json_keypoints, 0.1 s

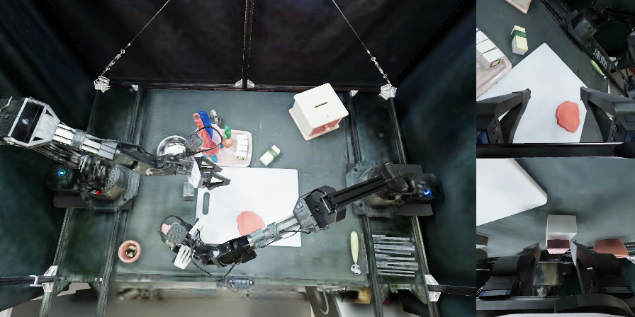R -170 224 35, 36 72 -60, -89 46 2, 41. L -4 67 150, 7 -88 -47, -70 -37 61, 67. Camera -269 27 967, 37 -1 -93, 2 -100 1
{"right": {"points": [-213.4, 138.0, 106.4, -143.2, 209.9, 34.0, -197.6, 238.2, 35.3]}, "left": {"points": [-11.8, 172.9, 205.8, -34.2, 50.9, 176.1, 26.4, 83.2, 123.6]}}

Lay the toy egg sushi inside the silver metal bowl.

{"right": {"points": [-228.1, 116.8, 166.3, -159.5, 190.7, 94.3, -214.1, 218.0, 96.3]}, "left": {"points": [12.2, 132.9, 210.3, -7.8, 13.3, 170.7, 50.2, 51.8, 119.4]}}
